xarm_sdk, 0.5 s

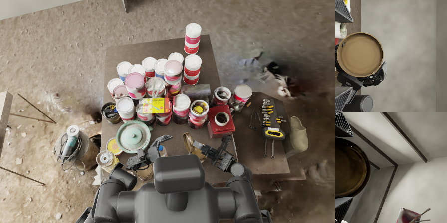R 316 -71 344, 37 82 44, 47 25 -85, 101. L 288 -28 328, 30 -94 16, -95 -30 1, 107. Camera -44 13 1443, 43 1 -90, -2 -100 -2
right.set_servo_cartesian([316.5, -71.4, 343.6, -62.5, -17.0, -32.9])
right.set_gripper_position(796)
left.set_servo_cartesian([287.7, -28.0, 328.3, 1.8, -80.5, 105.8])
left.set_gripper_position(843)

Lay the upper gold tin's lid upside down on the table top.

right.set_servo_cartesian([319.9, -79.7, 345.4, -61.1, -14.2, -34.0])
right.set_gripper_position(665)
left.set_servo_cartesian([294.1, -45.6, 332.4, -1.6, -80.3, 108.5])
left.set_gripper_position(850)
